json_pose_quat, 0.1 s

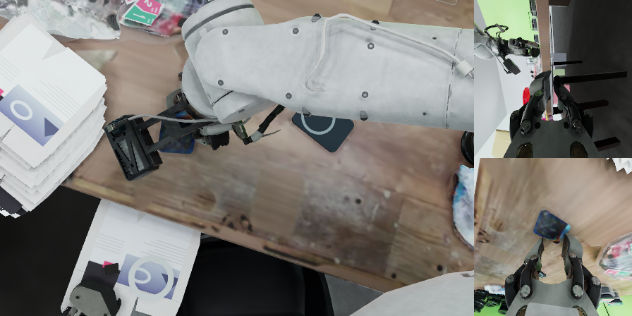R 314 137 12, -5 9 -100, 91 42 -1, 36. L 99 254 -18, 82 -55 -16, -16 5 -99, 1. Camera 151 208 834, 14 -15 -98, -2 -99 15
{"right": {"position": [0.314, 0.137, 0.012], "rotation": [0.043, -0.539, -0.841, -0.023], "gripper": 0.036}, "left": {"position": [0.099, 0.254, -0.018], "rotation": [0.287, -0.375, 0.664, -0.580], "gripper": 0.001}}

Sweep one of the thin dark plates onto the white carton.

{"right": {"position": [0.299, 0.146, 0.012], "rotation": [0.048, -0.538, -0.841, -0.022]}, "left": {"position": [0.099, 0.255, -0.018], "rotation": [0.288, -0.374, 0.664, -0.580], "gripper": 0.000}}
